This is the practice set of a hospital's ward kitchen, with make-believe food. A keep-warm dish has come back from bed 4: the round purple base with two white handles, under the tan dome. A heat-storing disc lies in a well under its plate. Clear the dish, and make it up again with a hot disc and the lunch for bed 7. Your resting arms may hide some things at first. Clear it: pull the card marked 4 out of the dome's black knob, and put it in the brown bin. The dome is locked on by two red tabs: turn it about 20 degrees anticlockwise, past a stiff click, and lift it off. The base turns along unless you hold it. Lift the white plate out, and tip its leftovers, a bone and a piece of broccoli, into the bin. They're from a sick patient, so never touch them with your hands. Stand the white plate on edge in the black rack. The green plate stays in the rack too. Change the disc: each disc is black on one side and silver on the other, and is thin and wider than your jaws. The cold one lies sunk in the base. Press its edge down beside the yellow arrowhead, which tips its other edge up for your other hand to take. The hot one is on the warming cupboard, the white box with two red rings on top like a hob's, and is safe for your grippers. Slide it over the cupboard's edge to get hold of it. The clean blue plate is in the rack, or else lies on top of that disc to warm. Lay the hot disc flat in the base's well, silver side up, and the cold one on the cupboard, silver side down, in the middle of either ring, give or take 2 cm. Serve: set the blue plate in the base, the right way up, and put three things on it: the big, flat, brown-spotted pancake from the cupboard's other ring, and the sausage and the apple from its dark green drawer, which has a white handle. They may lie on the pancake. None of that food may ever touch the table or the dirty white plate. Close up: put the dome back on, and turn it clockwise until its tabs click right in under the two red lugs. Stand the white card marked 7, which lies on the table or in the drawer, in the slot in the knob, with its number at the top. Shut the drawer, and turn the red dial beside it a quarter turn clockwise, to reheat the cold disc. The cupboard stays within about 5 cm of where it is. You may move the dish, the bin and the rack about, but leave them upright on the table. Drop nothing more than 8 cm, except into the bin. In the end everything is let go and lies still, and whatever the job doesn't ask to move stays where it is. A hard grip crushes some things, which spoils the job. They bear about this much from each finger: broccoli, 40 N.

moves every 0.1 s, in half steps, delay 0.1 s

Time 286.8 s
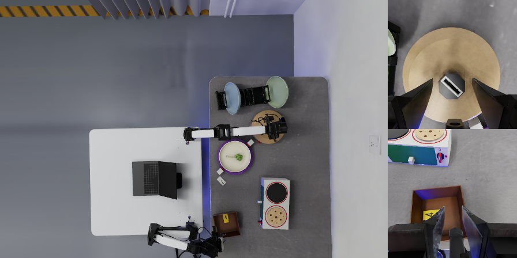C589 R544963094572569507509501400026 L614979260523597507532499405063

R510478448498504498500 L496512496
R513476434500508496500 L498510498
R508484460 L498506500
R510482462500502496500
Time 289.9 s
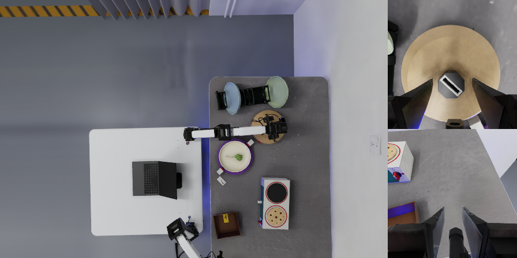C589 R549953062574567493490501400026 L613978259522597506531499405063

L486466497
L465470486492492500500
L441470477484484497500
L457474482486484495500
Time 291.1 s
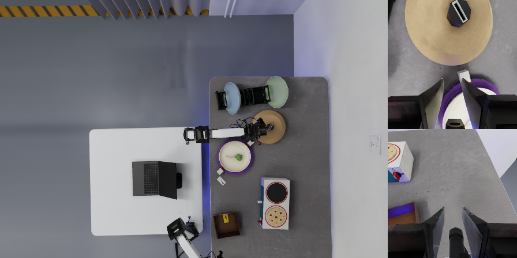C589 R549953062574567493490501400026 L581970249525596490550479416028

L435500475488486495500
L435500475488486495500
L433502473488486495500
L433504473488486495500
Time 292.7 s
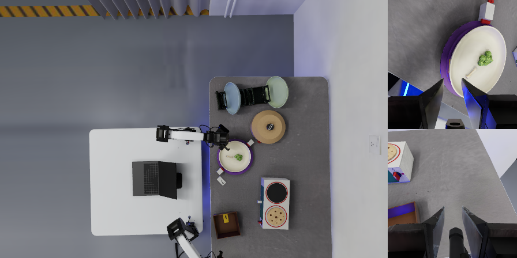C589 R549953062574567493490501400026 L539979231536589473569455443028

L488506491494492496500
L490504494496492496500
L492502494496492498500
L492504496496492498500
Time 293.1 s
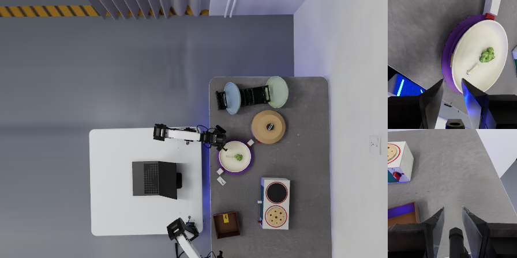C589 R549953062574567493490501400026 L537980229537588471571453448028

L490504498496494496500
L494502500498496496500
hold
hold
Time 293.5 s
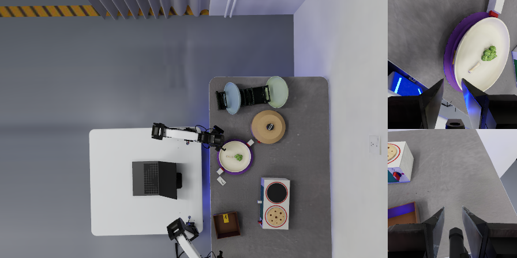C589 R549953062574567493490501400026 L535981229539587470572451450028

L502496500
L502496500
hold
hold
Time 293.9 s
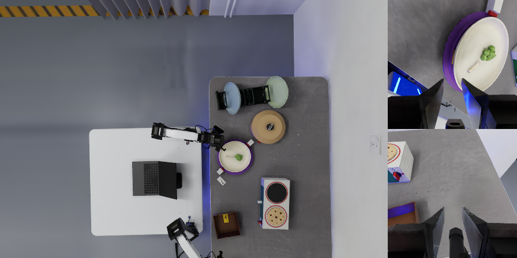C589 R549953062574567493490501400026 L535981229539587470572451451028

hold
hold
hold
L512516497
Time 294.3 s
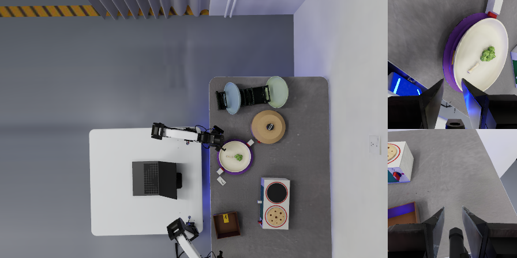C589 R549953062574567493490501400026 L535981229540587471572451451028

L522530491502498502500
L524530491
L520524493
L516522495
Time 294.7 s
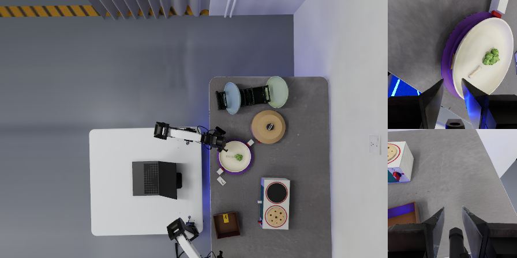C589 R549953062574567493490501400026 L539986228539588472572452451028

L512518495
L510514494
L508514496
L506514496
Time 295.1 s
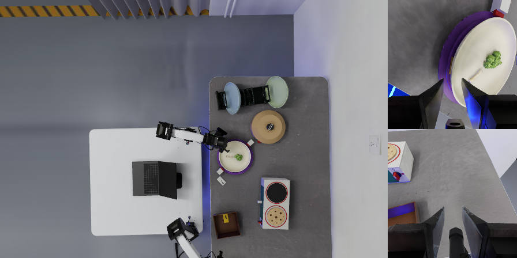C589 R549953062574567493490501400026 L541989226539588472572452451028

L506514496
L506514496
L504510498500500502471
L502504500500500500471
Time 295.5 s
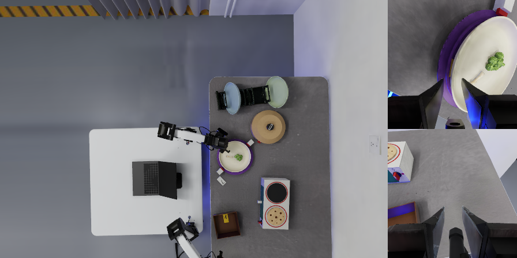C589 R549953062574567493490501400026 L542991226539588472572452451021

L500502500500500500487
L498502500500500502493
L498502500500500502493
L498502500500500500493
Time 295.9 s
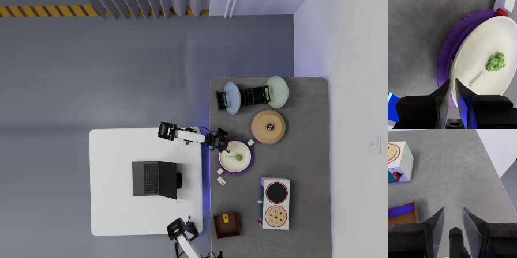C589 R549953062574567493490501400026 L542991226539588472573452451007

hold
hold
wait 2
L498480500
L498460500
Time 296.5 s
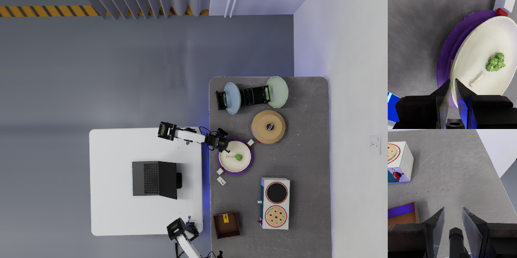C589 R549953062574567493490501400026 L542991226539588472573452451007

L509446472500514500493
L518444447498526500493
L523458431498530498493
L523470427498528498493
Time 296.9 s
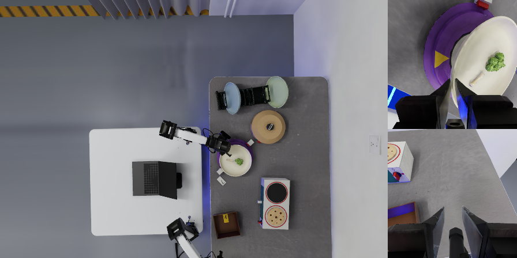C589 R549953062574567493490501400026 L544982218534588468567453442007

L525474427496526498493
L520480453496516496493
L522482449496516496493
L525484435496520496493
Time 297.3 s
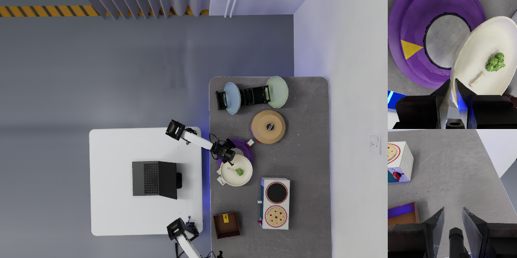C589 R549953062574567493490501400026 L547980207529589464559454434007

L529482423496522496493
L520484447496514496493
L520486447496514496493
L525486435496518498493
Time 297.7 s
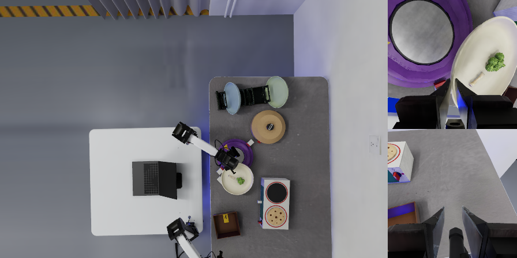C589 R549953062574567493490501400026 L551978196525588461551453428007

L527486423496520496493
L520488447496514496493
L518490445496514498493
L523490433496516498493
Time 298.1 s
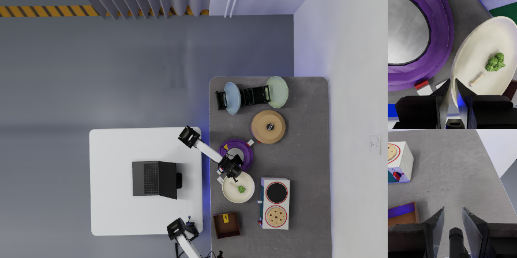C589 R549953062574567493490501400026 L555977185522588458544453423007

L525490421496520498493
L516490447496514498493
L516492449496514498493
L521492437496516500493
